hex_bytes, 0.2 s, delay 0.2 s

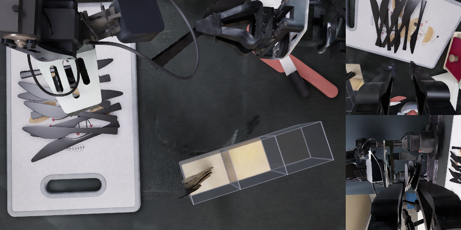R 48 488 146, -99 0 13, 0 100 -1, 10. L -121 537 105, 1 100 0, -33 0 94, 22. Camera 709, 2 100 7, 100 -2 0

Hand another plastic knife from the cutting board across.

800800800800800800FFF88584488B7FD80A87EA9A
